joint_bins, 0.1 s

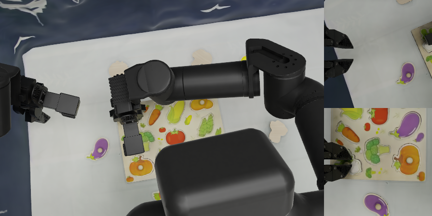R joints -61 -4 95 -82 35 -10 78, 298 131 22, 0 0 -100, -5 100 0, 12. L joints -127 64 -161 -123 10 25 -43, 333 342 89, 0 0 -100, -94 35 0, 25. Camera 78 65 1139, 21 -3 -98, -13 -99 0

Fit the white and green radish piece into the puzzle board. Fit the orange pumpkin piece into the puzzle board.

128 128 128 127 128 128 128 0 128 128 128 128 128 128 128 62
